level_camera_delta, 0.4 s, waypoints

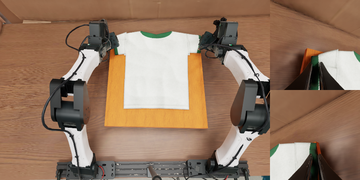R 283 773 512, -17 69 70, 89 42 -20, 12. L -136 780 526, 21 71 68, 91 -39 12, 11. Camera 888, -4 94 33, 100 4 0

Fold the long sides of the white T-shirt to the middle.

R492502506499499500488 L494500506500499498489
